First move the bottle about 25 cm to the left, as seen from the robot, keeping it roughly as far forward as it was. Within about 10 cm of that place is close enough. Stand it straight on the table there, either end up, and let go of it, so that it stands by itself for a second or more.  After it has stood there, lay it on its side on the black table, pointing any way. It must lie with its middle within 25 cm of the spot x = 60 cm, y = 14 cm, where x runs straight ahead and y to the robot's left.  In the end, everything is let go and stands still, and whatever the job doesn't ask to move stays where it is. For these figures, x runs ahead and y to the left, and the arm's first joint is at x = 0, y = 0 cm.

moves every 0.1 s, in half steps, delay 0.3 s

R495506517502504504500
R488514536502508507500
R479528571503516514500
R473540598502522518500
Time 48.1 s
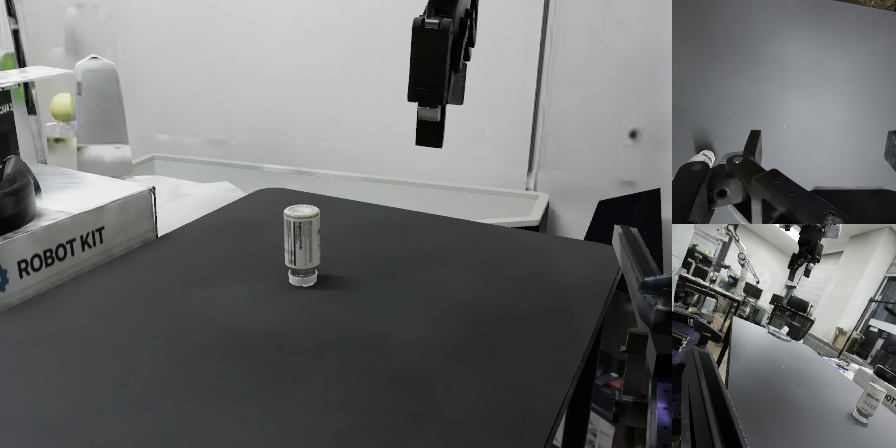C521 R524537399503598518468518407088e628435343

R467552625502528524500
R463560641501532525500
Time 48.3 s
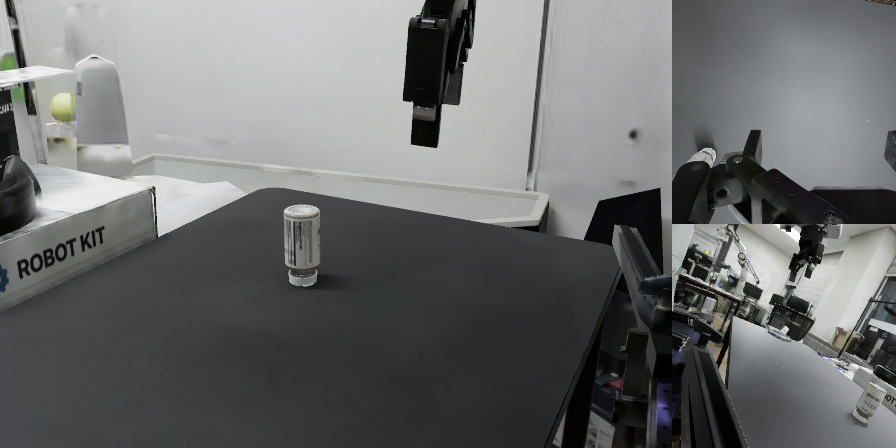C521 R523537401501598519466518408088e627434343

R459566648499534527500
R455568650498536528500
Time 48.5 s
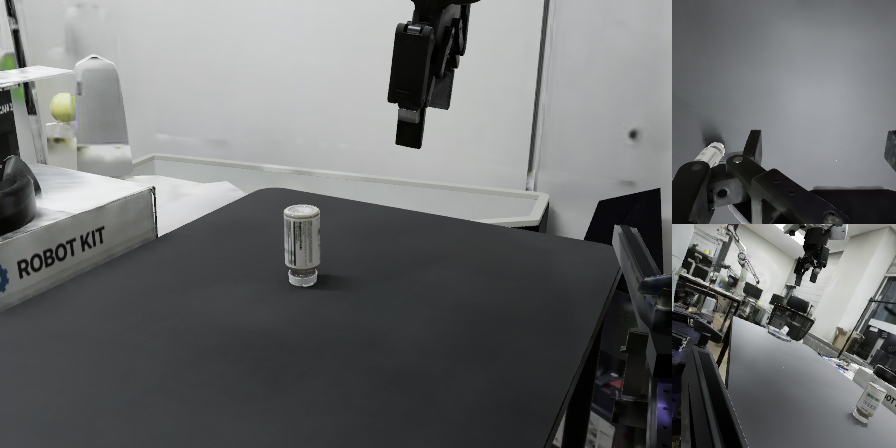C521 R521540408496598519460516410088e623433345

R448568651498534528500
R444568650498534528500
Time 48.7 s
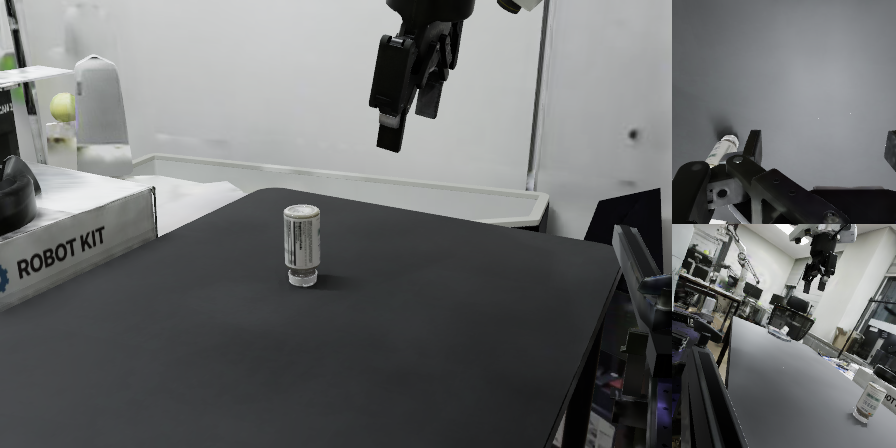C521 R518544418490598519452512413088e617432349

R441572650502530527500
R441574653508524524500
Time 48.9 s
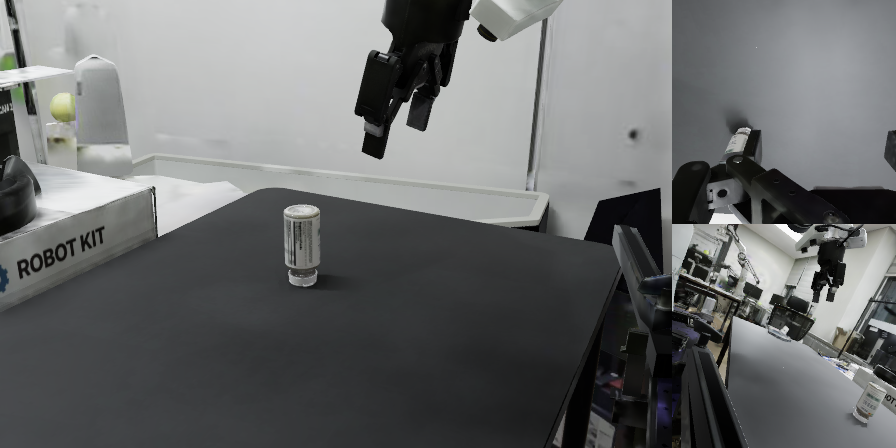C521 R516548429484597521444508417088e610431354

R441580653512518519500
R441586650516514518500
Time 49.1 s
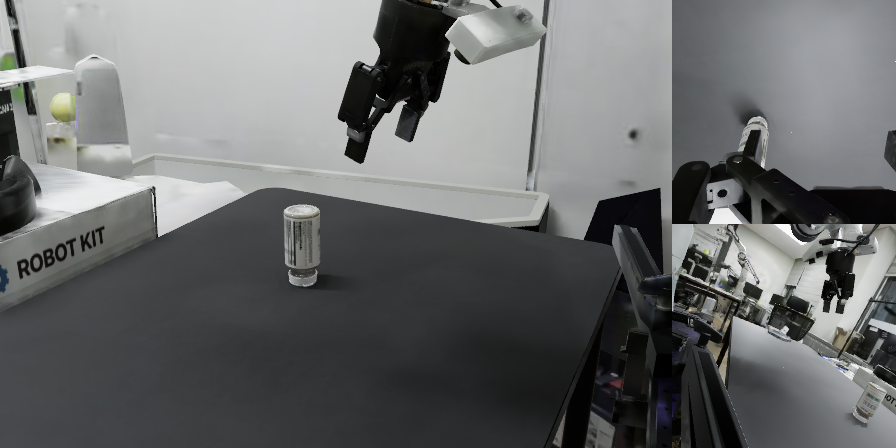C521 R512553439478595522436503423088e602431361

R443586636516510515500
R445586619516508512500
